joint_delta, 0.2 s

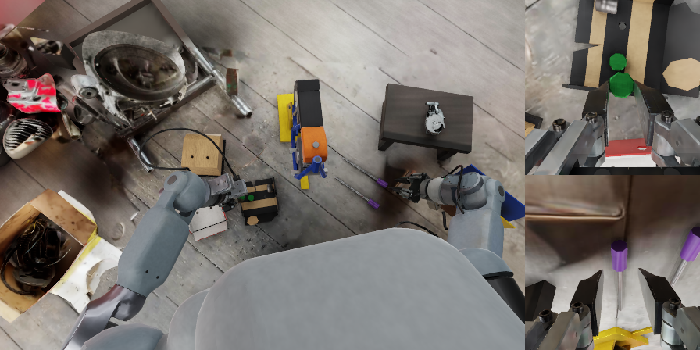R joints -83 71 63 78 149 0 68, 258 -436 57, 36 33 -87, -67 74 0, 30. L joints 59 -62 7 -91 29 28 59, 320 54 83, 4 -41 -91, -100 -8 0, 20. Camera 102 32 1203, 24 -5 -97, -22 -98 0

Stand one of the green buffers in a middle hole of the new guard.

R500500500500500500500501 L519539472493478471501480
